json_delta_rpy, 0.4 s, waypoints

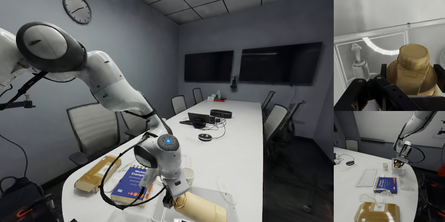R 523 -302 114, 27 11 -96, 94 18 29, 69. Camera 105 -544 649, 81 52 -26, 54 -84 -1

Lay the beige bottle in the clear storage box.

{"arm": {"position": {"x": 6.2, "y": -1.0, "z": -46.2}, "rotation": {"roll": 1.2, "pitch": -0.7, "yaw": 2.1}, "grip": 0.33}}
